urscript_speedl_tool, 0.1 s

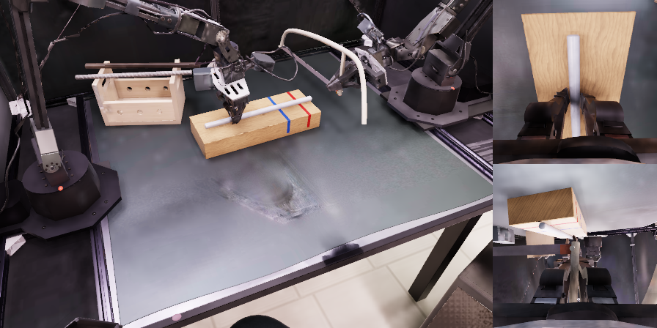R 205 474 794, -92 31 -24, 23 -8 -97, 1. L -36 534 746, 12 99 5, -38 0 93, 13. Camera 596, -1 68 73, 100 1 0

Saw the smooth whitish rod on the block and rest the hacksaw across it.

speedl(in_tool([-0.014, 0.013, 0.117, 0.05, 0.07, -0.02]), a=5) # right
rq_move(255) # right
speedl(in_tool([-0.003, -0.003, -0.002, 0.00, 0.00, 0.00]), a=5) # left
rq_move(255) # left
